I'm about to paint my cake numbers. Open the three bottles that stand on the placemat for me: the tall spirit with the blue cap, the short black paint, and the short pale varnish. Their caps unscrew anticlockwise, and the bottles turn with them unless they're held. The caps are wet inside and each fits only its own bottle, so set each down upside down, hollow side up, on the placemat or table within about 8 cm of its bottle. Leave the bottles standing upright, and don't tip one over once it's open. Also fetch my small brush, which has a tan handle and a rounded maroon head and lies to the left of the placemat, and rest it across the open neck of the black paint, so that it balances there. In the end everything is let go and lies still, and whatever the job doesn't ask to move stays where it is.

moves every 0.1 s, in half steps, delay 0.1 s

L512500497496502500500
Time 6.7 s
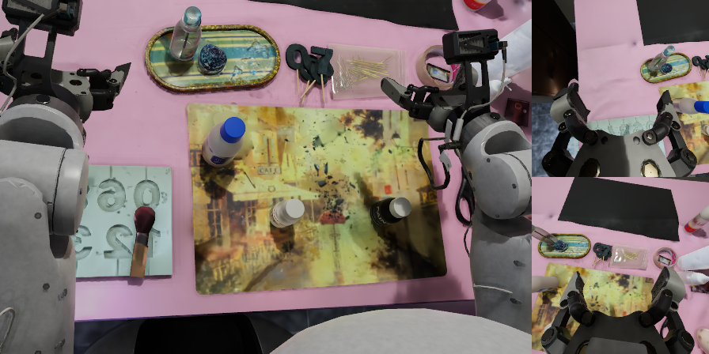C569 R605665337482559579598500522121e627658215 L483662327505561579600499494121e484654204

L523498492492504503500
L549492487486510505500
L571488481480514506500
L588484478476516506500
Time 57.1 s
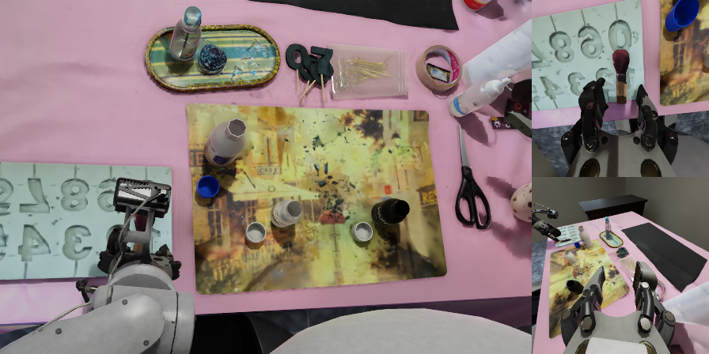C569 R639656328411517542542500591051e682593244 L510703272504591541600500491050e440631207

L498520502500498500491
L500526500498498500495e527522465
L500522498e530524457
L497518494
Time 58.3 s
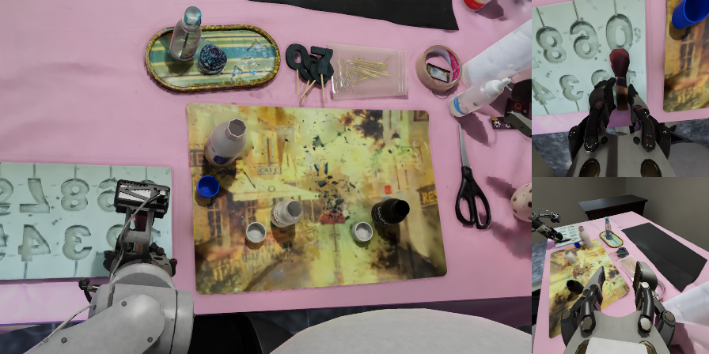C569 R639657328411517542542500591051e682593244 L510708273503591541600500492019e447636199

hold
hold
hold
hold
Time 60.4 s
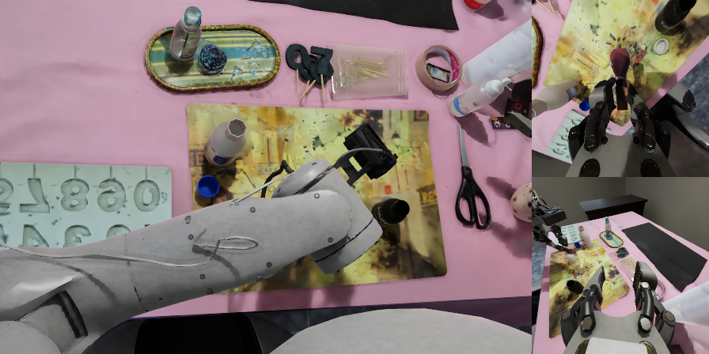C569 R639657328411517542542500591051e682593244 L574685290532592523561499420019e481642249

L618494539502540500490
L610494536502538500490e588450558
L599494533502534500490e581444553
L569494528504524500490
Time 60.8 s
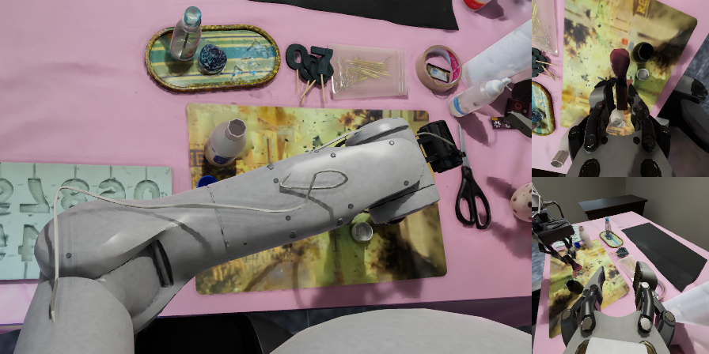C569 R639657328411517542542500591051e682593244 L597685296538592513535499406019e499635260

L546494518502514500490
L521498508500508500490
L511494505e505488510
L504496504
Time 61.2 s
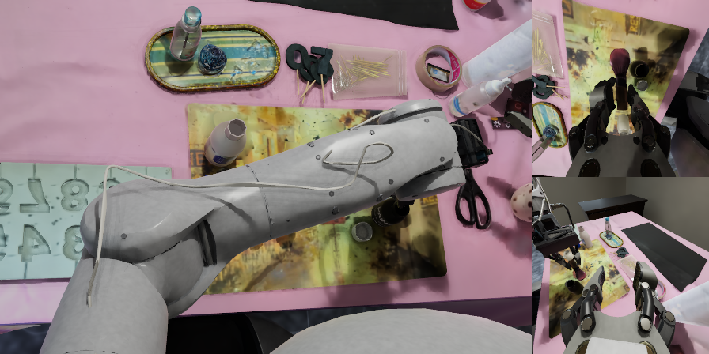C569 R639657328411517542542500591051e682593244 L605685299539592509525499403019e507630264

L502496504
hold
L502496502
L502496502
hold
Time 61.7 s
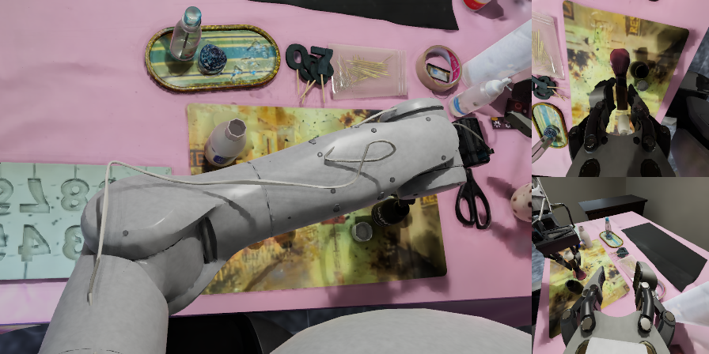C569 R639657328411517542542500591051e682593244 L605684299539592510525500403019e507629265

hold
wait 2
L503502492
L509506483
L521512466
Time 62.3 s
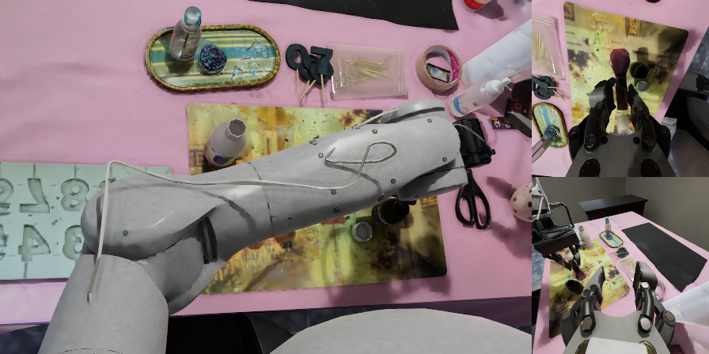C569 R639657328411517542542500591051e682593244 L605684299539591510525500403019e507629265

L532516453
L530520453e514500497
L523524464e510498499
L510522483
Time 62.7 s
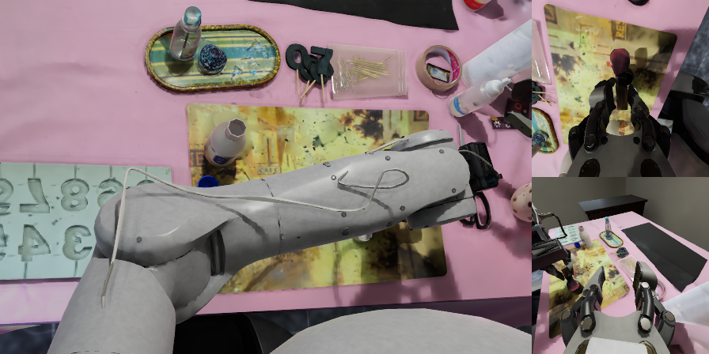C569 R639657328411517542542500591051e682593244 L610688291540591510525499403019e509630263

L505520491
L500514498
L500508498
L500504498500500500531
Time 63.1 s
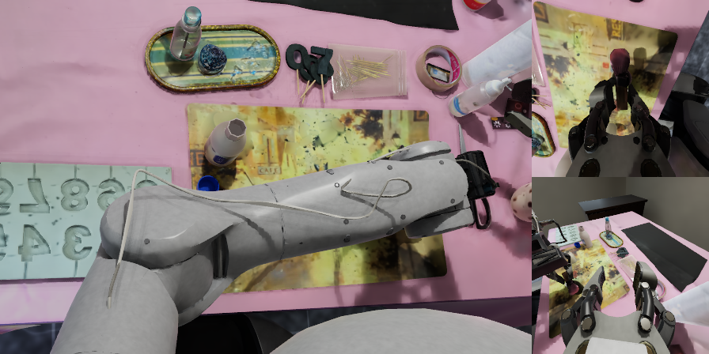C569 R639657328411517542542500591051e682593244 L611691290539591510525500403019e510631263

L500502498500500500531e499492508
L500502498500500500524e499490510
L498500502502500502507
hold
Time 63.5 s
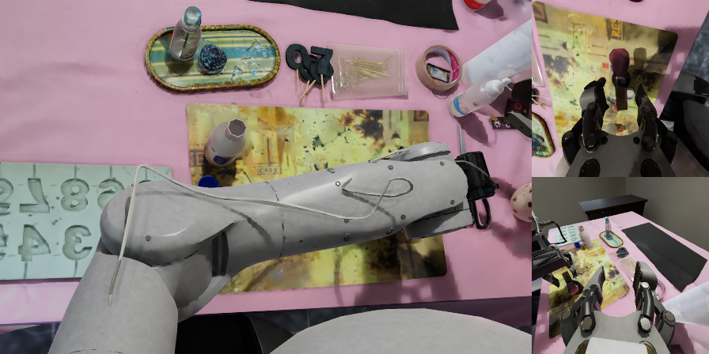C569 R639657328411517542542500591051e682593244 L611691290539591510525500403049e510630263

hold
hold
hold
hold
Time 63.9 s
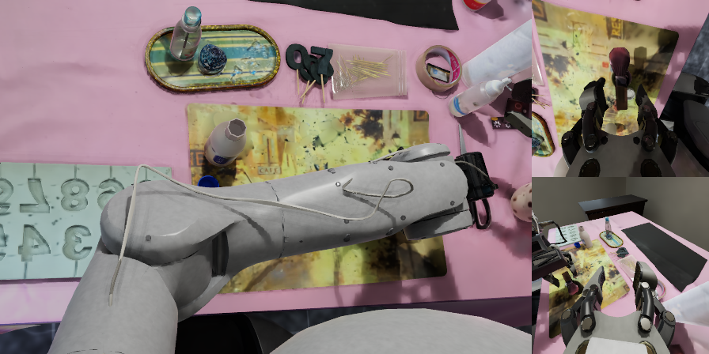C569 R639657328411517542542500591051e682593244 L611691289539591510525500403049e510630264

hold
hold
L500494500
L500490500
L496476500502500496511
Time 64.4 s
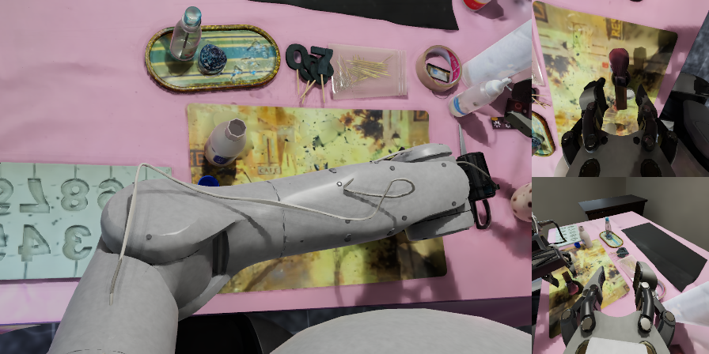C569 R639657328411517542542500591051e682593244 L611691289539591511525500403049e509629264

L492464501501500492511
L480446500504500482520
L470434497507498471515
L461434493509498465510
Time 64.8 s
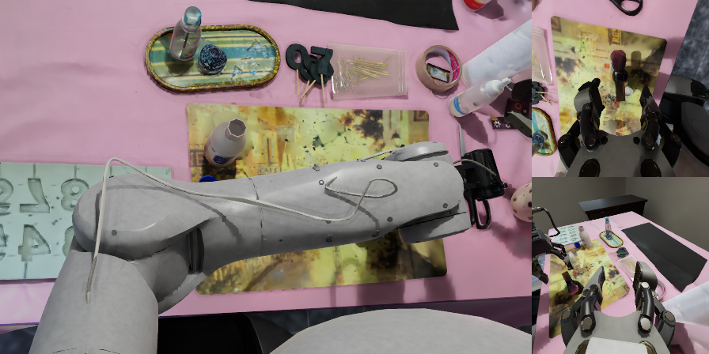C569 R639657328411517542542500591051e682593244 L609681288548587513525500403068e502630264

L459438492509500465500
L467458495506500473500
L478474498505500484500
L488488499503498492500
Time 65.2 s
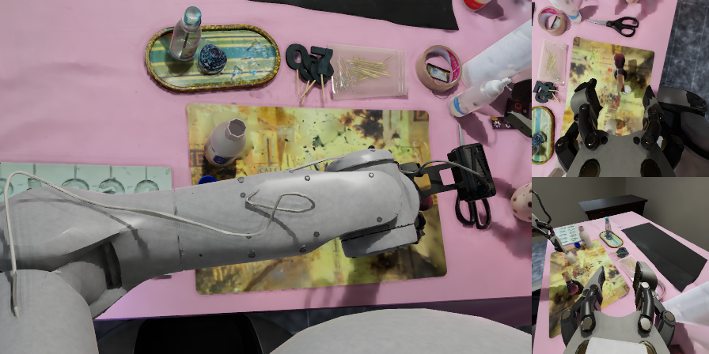C569 R639657328411517542542500591051e682593244 L603670287566573517525500403074e486634261

L494496501
hold
L496502504
L496502504
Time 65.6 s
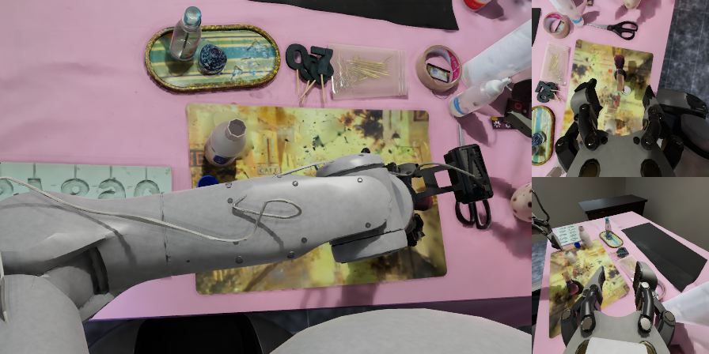C569 R639657328411517542542500591051e682593244 L603669287567572518525500403074e483635260

hold
hold
hold
hold
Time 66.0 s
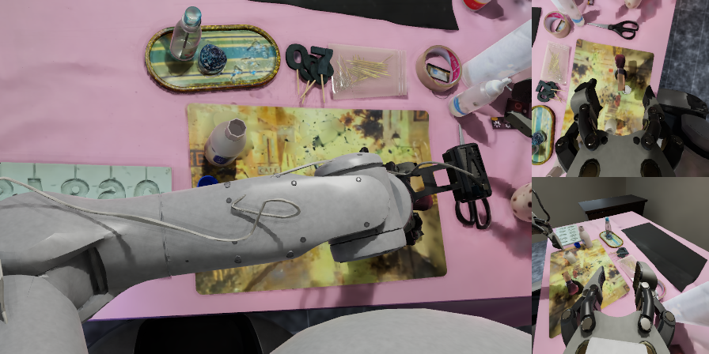C569 R639657328411517542542500591051e682593244 L602669287567572518526500403074e483635260

hold
hold
hold
hold
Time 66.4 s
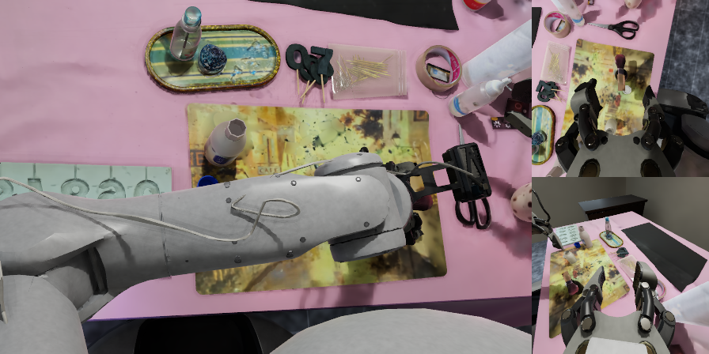C569 R639657328411517542542500591051e682593244 L602669287567572518526500403074e483635260

hold
hold
hold
hold
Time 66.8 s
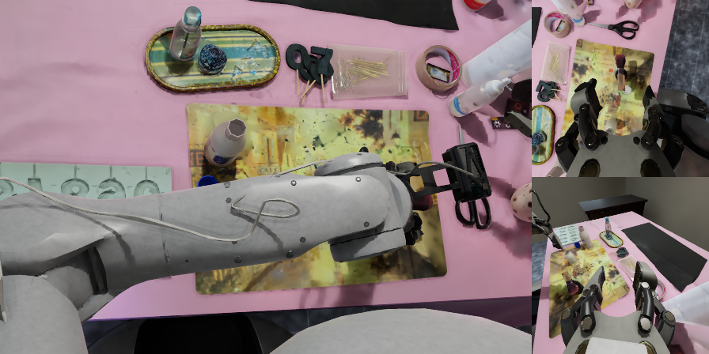C569 R639657328411517542542500591051e682593244 L602669287567572518526500403074e483635260

done
